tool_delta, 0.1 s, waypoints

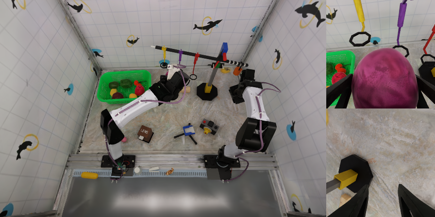R 397 778 521, 11 91 41, 28 36 -89, 37. L 23 631 555, 2 43 90, 100 7 -6, 72. Camera 945, -3 87 50, 100 4 0

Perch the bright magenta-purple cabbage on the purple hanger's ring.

R499500500500499500499 L535539529495520493494
